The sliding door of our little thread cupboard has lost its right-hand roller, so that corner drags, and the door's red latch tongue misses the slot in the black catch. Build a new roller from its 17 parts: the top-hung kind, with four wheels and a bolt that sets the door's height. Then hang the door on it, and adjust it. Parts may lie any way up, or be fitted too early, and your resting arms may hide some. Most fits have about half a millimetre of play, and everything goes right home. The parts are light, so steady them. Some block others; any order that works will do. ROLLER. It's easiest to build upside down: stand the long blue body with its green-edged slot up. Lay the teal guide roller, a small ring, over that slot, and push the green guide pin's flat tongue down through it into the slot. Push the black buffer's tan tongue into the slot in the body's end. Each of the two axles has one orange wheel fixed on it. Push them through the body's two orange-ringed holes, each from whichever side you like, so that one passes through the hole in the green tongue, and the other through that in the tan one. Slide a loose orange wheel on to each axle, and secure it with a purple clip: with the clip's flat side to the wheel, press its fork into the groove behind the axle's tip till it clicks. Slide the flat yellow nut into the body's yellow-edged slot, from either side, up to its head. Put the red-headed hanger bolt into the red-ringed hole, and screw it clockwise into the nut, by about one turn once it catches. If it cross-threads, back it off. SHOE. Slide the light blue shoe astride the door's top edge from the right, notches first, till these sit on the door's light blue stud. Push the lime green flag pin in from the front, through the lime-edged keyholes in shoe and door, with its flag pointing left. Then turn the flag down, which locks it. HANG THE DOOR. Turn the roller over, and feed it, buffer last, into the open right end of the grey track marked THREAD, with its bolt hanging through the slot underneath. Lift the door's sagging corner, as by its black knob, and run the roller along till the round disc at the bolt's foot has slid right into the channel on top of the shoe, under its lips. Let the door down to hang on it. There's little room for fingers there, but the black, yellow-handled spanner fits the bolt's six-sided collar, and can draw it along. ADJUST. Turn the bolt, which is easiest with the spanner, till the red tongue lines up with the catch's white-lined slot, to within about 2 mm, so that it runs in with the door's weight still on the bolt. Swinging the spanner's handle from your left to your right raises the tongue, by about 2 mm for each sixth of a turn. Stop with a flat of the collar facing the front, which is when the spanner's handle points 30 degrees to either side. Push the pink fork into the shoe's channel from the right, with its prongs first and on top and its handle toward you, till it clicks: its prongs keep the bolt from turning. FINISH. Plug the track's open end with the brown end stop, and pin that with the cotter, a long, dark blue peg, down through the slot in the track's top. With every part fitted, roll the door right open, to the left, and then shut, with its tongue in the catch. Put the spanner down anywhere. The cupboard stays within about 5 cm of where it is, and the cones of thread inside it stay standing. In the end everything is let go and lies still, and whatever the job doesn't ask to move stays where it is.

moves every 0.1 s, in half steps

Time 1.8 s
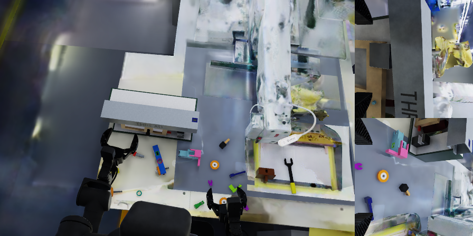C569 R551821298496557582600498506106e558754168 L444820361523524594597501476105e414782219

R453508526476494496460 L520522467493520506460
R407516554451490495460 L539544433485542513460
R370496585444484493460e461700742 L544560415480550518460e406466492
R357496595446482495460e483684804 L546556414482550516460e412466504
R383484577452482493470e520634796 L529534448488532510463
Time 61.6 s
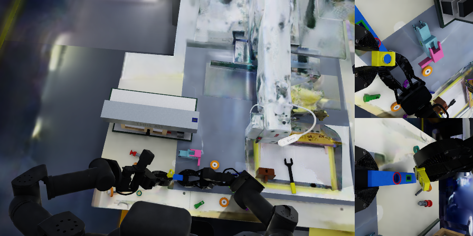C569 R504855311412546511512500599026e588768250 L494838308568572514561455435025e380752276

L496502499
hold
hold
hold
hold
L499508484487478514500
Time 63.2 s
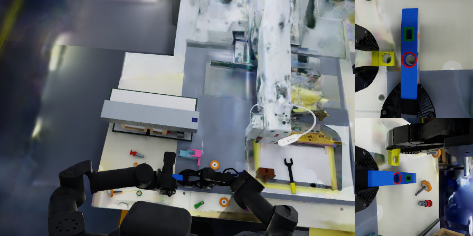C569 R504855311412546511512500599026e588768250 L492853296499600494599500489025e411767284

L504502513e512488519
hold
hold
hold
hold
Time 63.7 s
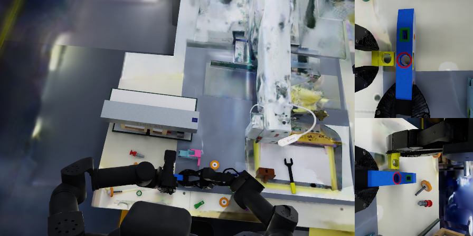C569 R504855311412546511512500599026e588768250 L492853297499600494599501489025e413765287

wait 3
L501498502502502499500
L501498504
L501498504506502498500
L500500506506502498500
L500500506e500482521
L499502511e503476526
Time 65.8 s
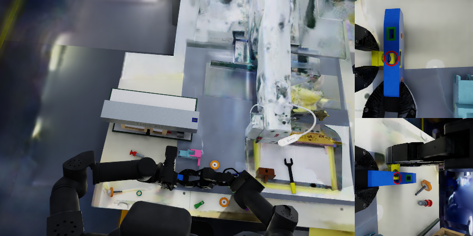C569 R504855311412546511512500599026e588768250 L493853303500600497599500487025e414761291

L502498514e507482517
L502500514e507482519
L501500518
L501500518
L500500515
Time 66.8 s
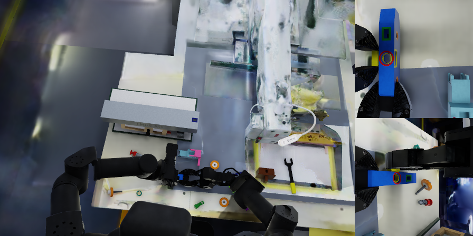C569 R505855312412546511513500599026e588768250 L494853305500600496599500487025e416759294

L499500504e500492508
L499500504
L499500504
L499500504
L499500504
L499500504
L499500504
L499500504
L499500504
L499500504
L499500504
L500500506500500500490
L499500511
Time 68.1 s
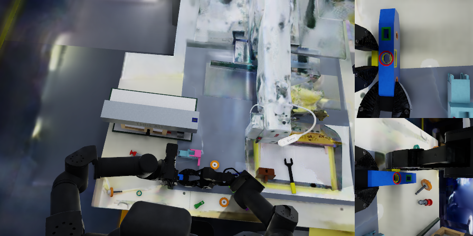C569 R505855312412546511513500599026e588768250 L494853305500600496599500487025e416758295

L499500513
L500500515
L499500513
L499500513
L500500508
L499500504
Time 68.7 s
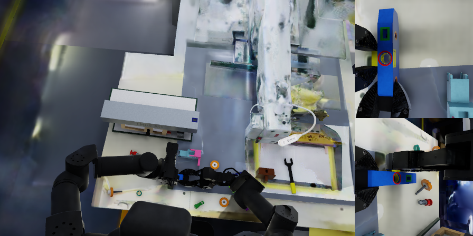C569 R505855312412546511513500599026e588768250 L494853306500600495599500486025e416757296

L500500506e500490506
L500500506e500490508
L500500506
L500500506
L500500506
L500500506
L500500506
L500500506
L500500506
L500500506
L500500506
L500500506
L500500506
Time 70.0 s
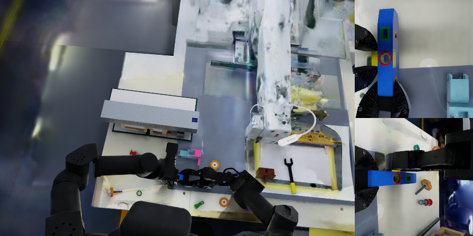C569 R505855312412546511513500599026e588768250 L494853306500600496599500486025e417756296

L500500506502498501514
L500500506
L499500504
L495500505502500499494
L495500505502500499491
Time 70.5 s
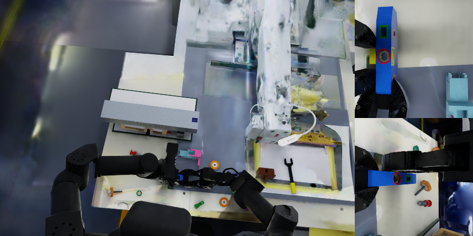C569 R504854311412546511512500599026e588768250 L494853306500600496599500487033e417756296

L495500505501500502493
hold
hold
hold
hold
L490468501502494499500
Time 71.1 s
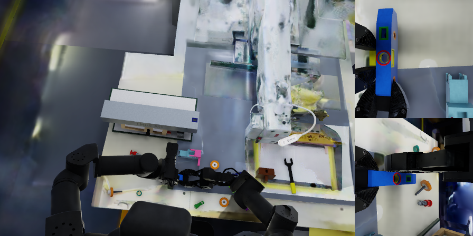C569 R504854311412546511512500599026e588768250 L493852306499600497599500487029e415756295

L480438497502490499500
L432460480507468502500
R506502507 L390496459509450504500
R506500507 L364522425504444505500e383502427
R506500507 L368520425503444503500e396494428
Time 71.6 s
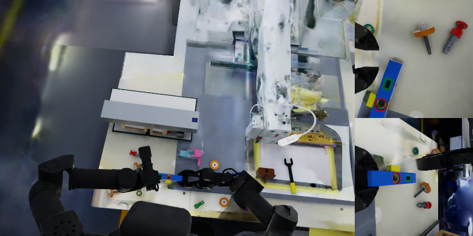C569 R504854310412546510511500599026e587768250 L470847303496600506597503526028e394755286

R504500507 L402516441501460504500
R504500505 L433514448499472502500
R504500505 L474506468498488501500
R504500505 L491504476
R503500503 L505502482
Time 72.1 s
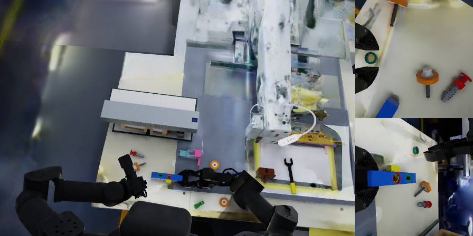C569 R504854311412546510512500599026e588768250 L458849298493599507590504543028e385754278

L504502484
L504502484
L504502484
L502502487
L502502491
L501502496
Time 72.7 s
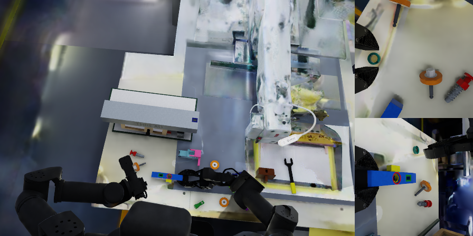C569 R504854311412546511512500599026e588768250 L458849296493600506591504542028e385754278

hold
hold
hold
L501504496496514495513
L502508491491530492513
L495510497492534494510
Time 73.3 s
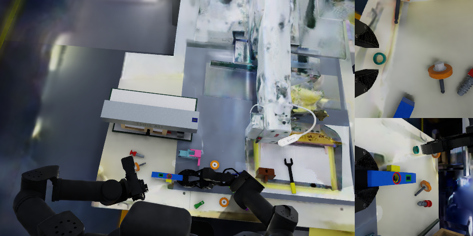C569 R504854311412546511512500599026e588768250 L459850293497600502596502528038e384752279

L496512501492534494500
L495520504495520497500
L494522508
L499522502
L501514502
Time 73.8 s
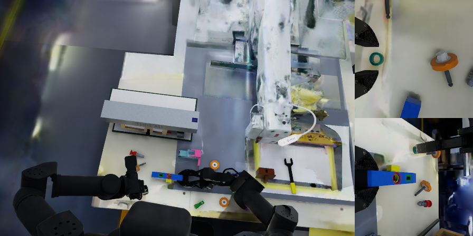C569 R504854311412546511512500599026e588768250 L459855293499600499599501517041e384751281

L499512502
L501512502
L500514500
L501516502
L501514502
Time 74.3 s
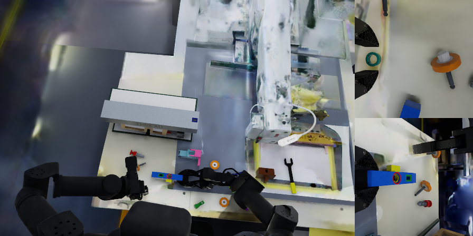C569 R504854311412546511512500599026e588768250 L459858293499600499599501517041e385752281

L501508502
hold
hold
hold
L501500502502500499460
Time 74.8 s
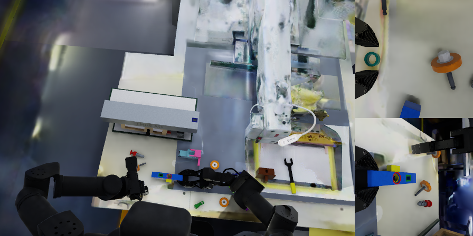C569 R504854311412546511512500599026e588768250 L459859293499600499599501517036e385752281

L501500502502500499460
L500500500500500500469
L498500501500500500476
L498500501500500500476
L500500500500500500476
L505466505500504500490
L512432511500508500490
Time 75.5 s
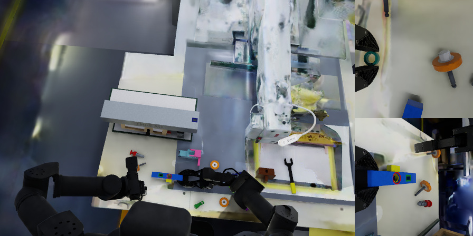C569 R504854311412546511512500599026e588768250 L459855293499600498599502515025e387751283

L553432547501530498490
L589452579504552499490
L610462600506562498490
L608464602506564500490
L575490579504544501490
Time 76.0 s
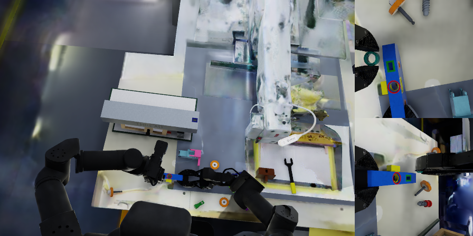C569 R504854311412546511512500599026e588768250 L481845310500600500595500469025e404747298

L543516550504524501490
L510522520501510502490
L504506507
L499498504
hold
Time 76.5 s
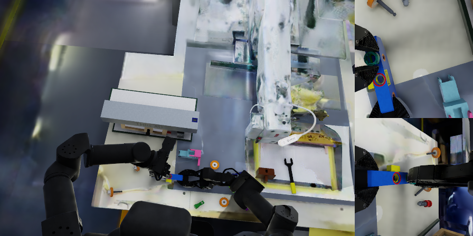C569 R504854311412546511512500599026e588768250 L484847314499600501592501462025e411746302

hold
L501502498502494499505
L501506496504486499500
L498510494504490499500
L499508498
L501504502
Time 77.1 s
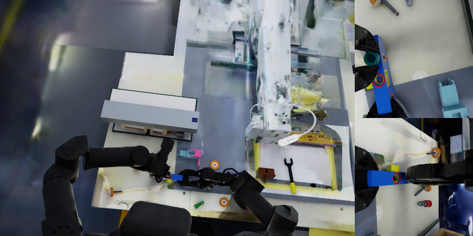C569 R504854311412546511512500599026e588768250 L484848313500600503594501467025e410747300

hold
hold
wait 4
L502500499500500500514
L502500499500500500507
hold
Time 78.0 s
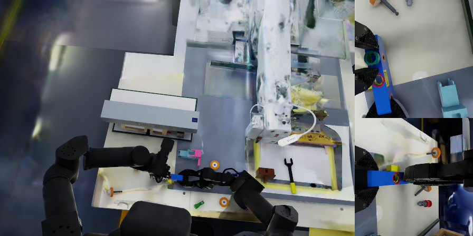C569 R504854311412546511512500599026e588768250 L484849313500600503594501467032e410748300

hold
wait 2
L503470495501502498500
L508442491503504497500
L540462464520520484500
L567496435535536471500
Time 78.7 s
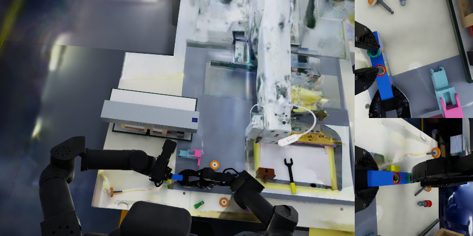C569 R504854311412546511512500599026e588768250 L490842311508599515591499459032e407747299

L574520396532544468500
L570524395532542468500
L569524401534542467500
L568528395533542470500
L568528397533542470500
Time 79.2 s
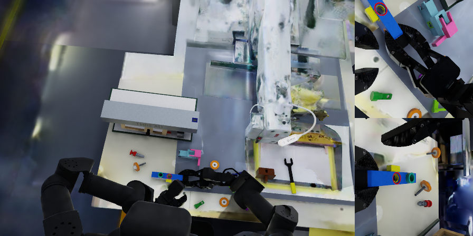C569 R504854311412546511512500599026e588768250 L510846290547581537567495426032e406759290

L568528397535542469500
L546528422526530480500
L529524440515520487500
L514510475509510493500
L499508488
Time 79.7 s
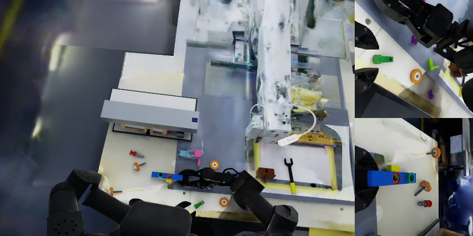C569 R504854311412546511512500599026e588768250 L520850276565565539551500414032e411767284

L498502499
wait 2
L507512504
L514522506
L514518506501498502500
L514514506
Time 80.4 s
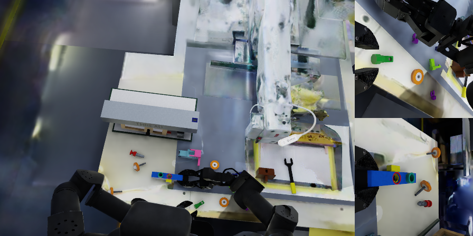C569 R504854311412546511512500599026e588768250 L522853277565566539551501414032e413768283

L512512507
L510512507
L507506504
L507506504
L507508504
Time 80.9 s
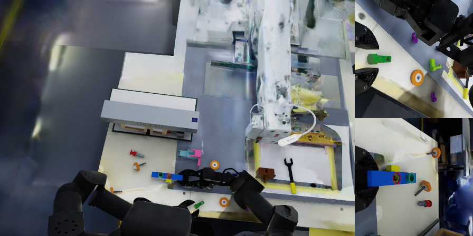C569 R504854311412546511512500599026e588768250 L524855278564566539551501414032e416769283

L510510505
L509508504
L505504503
hold
hold
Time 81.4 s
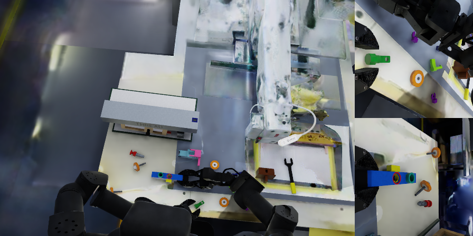C569 R504854311412546511512500599026e588768250 L525856279564566539551501414032e417770283

hold
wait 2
L502500499500500500468
L502500499500500500468
L500500500500500500477
L498500501500500500482
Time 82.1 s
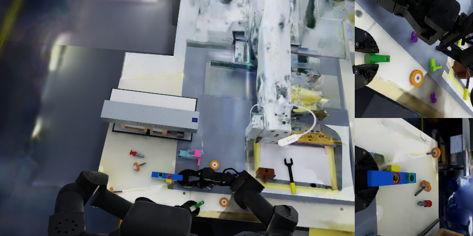C569 R504854311412546511512500599026e588768250 L526856279564566539551501414019e417769284

L500500500500500500482
L500500500500500500482
L496468501501502502490
L493436504501506504490
L471436521514530521490
L445454534527550538490
L434464546533558543490
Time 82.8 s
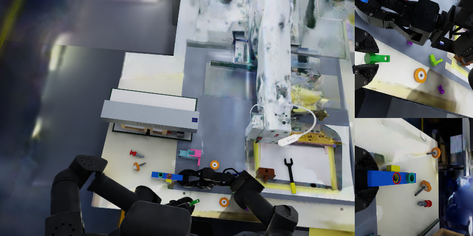C569 R504854311412546511512500599026e588768250 L518846282559574532527518406019e416755296

L433466542531560543490
L433470542532562545490
L435470542534562544490
L440472544534560544490e548410538
L444474545532560545490e554420528
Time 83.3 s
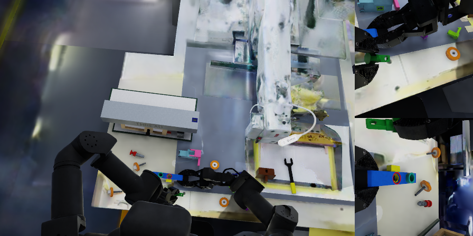C569 R504854311412546511512500599026e588768250 L501840291541588525464541416019e426730310

L457476546532560545490
L464476548532562545490
L464480550532562545490e586430502
L464482556534562544490e557462496
L464484548532560545490
